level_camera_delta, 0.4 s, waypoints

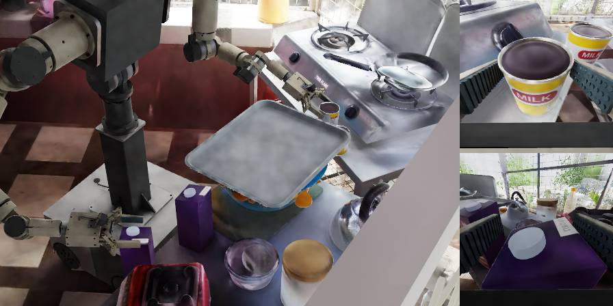R -222 1118 1047, 100 9 3, 3 -1 -100, 76. L 354 1264 1776, 76 42 -50, -56 1 -83, 76. Base. Camera 1326, 0 63 77, 100 0 0

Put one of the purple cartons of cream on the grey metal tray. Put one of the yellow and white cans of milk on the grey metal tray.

R506541500500500500500 L514515491
